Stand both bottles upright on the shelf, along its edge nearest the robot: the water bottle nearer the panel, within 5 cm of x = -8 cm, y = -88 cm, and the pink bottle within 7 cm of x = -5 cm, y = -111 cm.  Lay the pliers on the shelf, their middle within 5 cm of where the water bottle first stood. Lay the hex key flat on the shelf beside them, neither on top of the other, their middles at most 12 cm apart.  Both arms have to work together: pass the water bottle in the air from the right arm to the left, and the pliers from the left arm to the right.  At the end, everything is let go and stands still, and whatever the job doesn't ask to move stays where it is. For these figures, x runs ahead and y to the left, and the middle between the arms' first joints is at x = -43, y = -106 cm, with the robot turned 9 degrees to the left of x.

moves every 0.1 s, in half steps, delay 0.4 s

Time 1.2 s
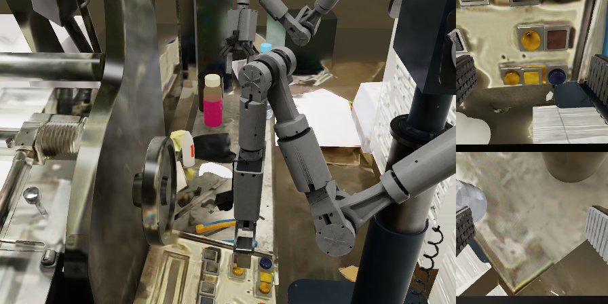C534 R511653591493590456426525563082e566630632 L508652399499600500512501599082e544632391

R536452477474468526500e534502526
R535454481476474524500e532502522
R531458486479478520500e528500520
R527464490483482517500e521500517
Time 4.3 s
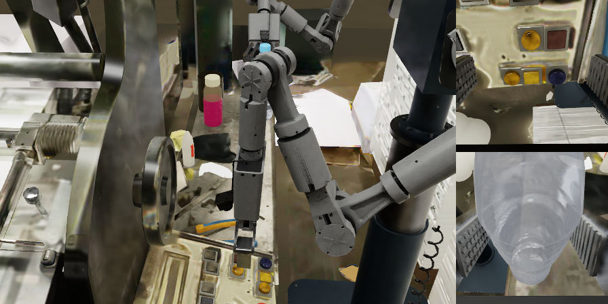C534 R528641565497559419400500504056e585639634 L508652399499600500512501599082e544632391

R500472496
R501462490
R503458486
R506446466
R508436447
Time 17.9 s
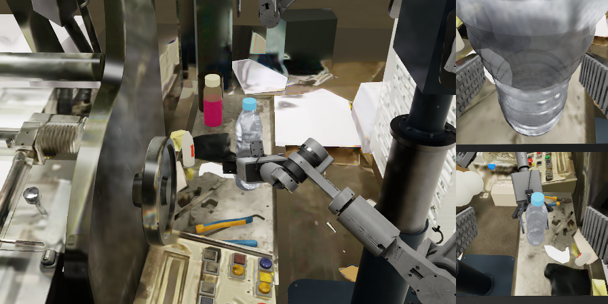C534 R518583517497558419400500504079e533605596 L512659483485546587599500517076e583645374

L500460446
L491452430486500499500
L486446423474500496500
L473438426470500498460
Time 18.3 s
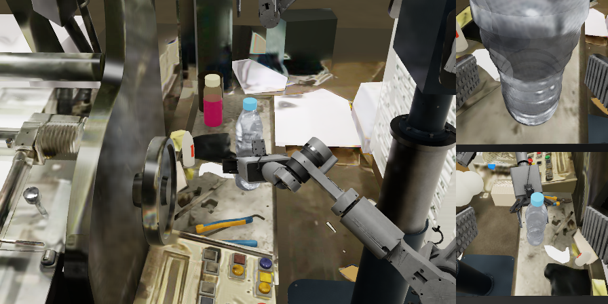C534 R518583517497558419400500504079e533605596 L513656478485546587599500517080e582644371

L465440428468500498460
L473462460480500501465
L487484491494500502484
hold
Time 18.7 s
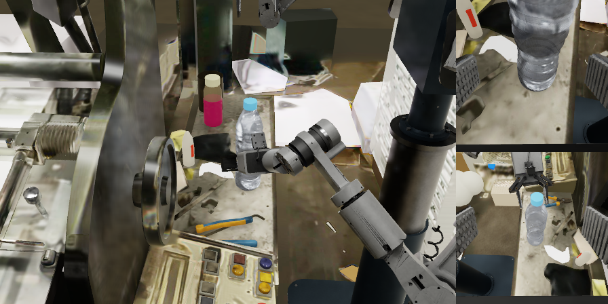C534 R518583517497558419400500504079e533605596 L512646463487558581599498517076e573637361

L500500500500500500505
hold
hold
R490510507e503504510
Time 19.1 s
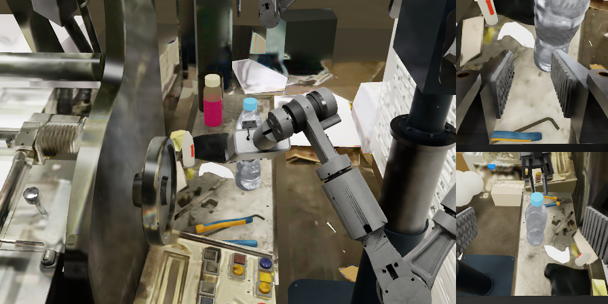C534 R518583517497558419400500504079e533605596 L508640456487567573599500517032e560629357

R464538529502504498500e513520537
R436576559506508496500e527536570
R416614588510512495500e545548597
R410644617514516495500e560552614
R418664640518516497500e573548619
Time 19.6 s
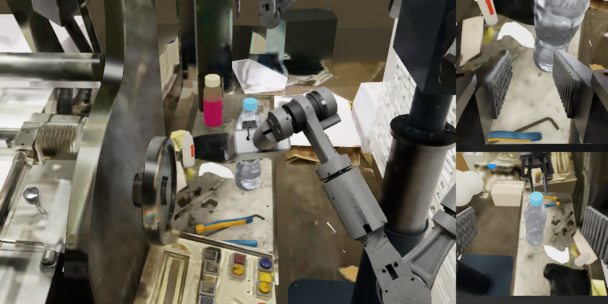C534 R516585518497558419400500504079e534607599 L508640456487567573599500517034e560629357

R437668651520516497500e578538615
R459656647520514495500e575526601
R479626624518508497500e562514578
R492578579512504497500e540506547
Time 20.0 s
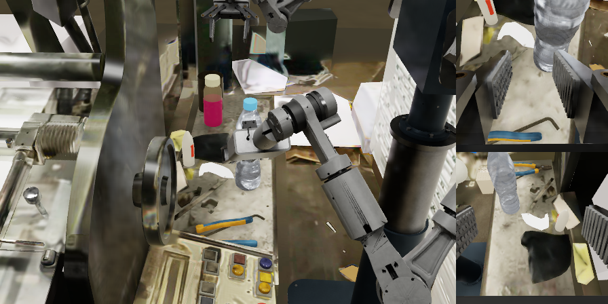C534 R499609538491564424401501513079e544615618 L508640456487567573599500517034e560629357

R498532532e515502519
R500506506
hold
hold
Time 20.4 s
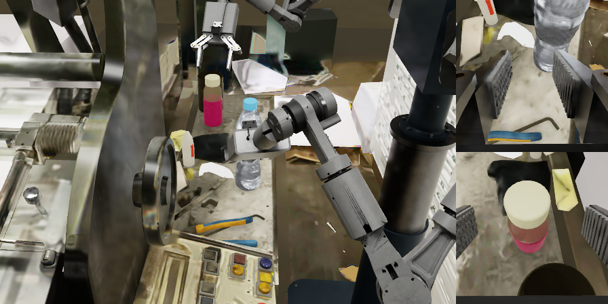C534 R490638565487573433402501521079e557620636 L508640456487567573599500517034e560629357

hold
R500508494
R501518486
R501522484
R501522484
R499520484
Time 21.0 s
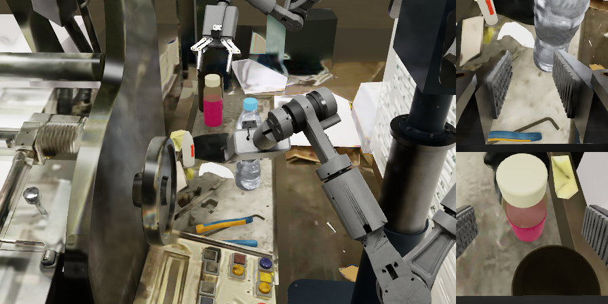C534 R490641567487574434402501521079e559621638 L508640456487567573599500517034e560629357

R499520482
R499522482500502500500
R499522482
R499522484
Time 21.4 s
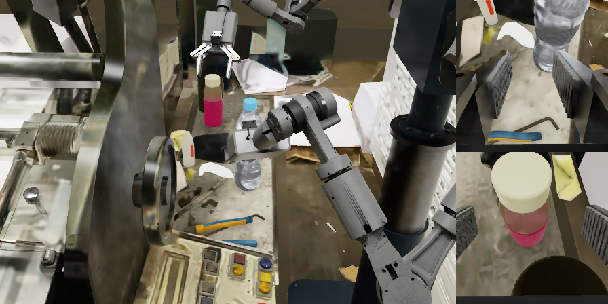C534 R490645564486574434402500521079e559623636 L508640456487567573599500517034e560629357

R499520484
R499522484
R499522482
R499512490500500500462
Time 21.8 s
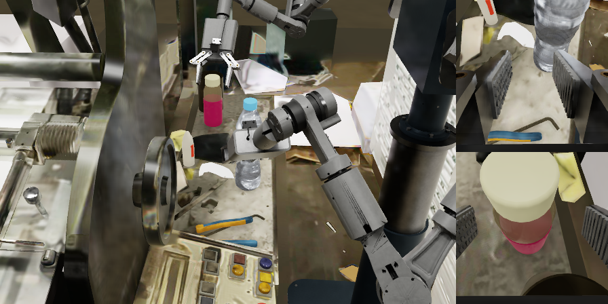C534 R489649560486574435402500522079e561625633 L508640456487567573599500517034e560629357

R500502498500498500462
R500500500500500500471
R500500500500500500490
R500500500500500502491
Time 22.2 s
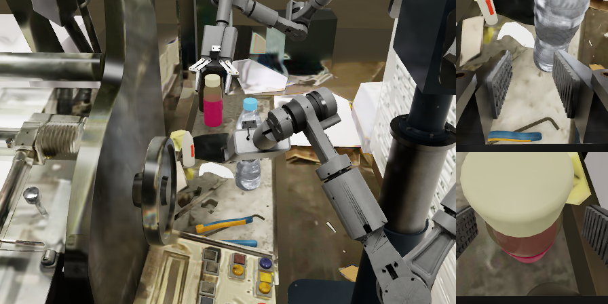C534 R489653557486574435402500522075e561627631 L508640456487567573599500517034e560629357

R500500500500500500491
R500502500500500500491
R506488498
R512474495
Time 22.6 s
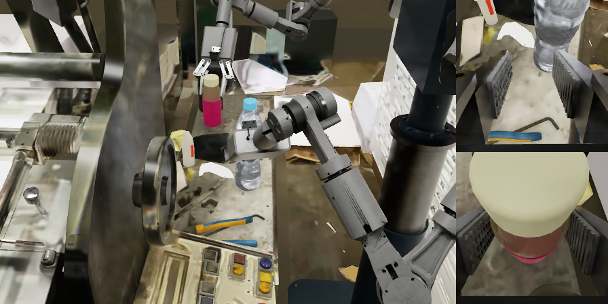C534 R489654557486574435402500522051e561627631 L508640456487567573599500517034e560629357

R513466489
R511462483
R515450465
R520440448
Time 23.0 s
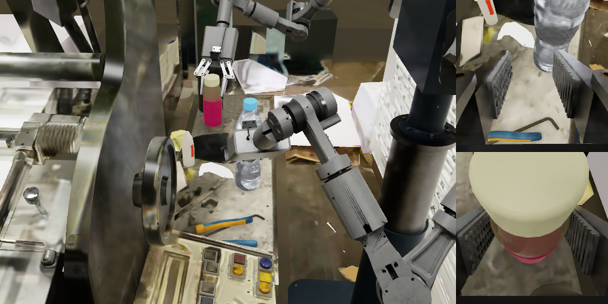C534 R490653557486575435402501522051e561627631 L508640456487567573599500517034e560629357

R521436432
R518436422
R509462451
R501488486
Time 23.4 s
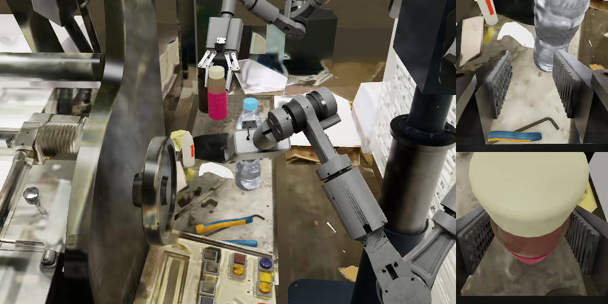C534 R494644552486575435402501522051e558625629 L508640456487567573599500517034e560629357

hold
hold
hold
hold
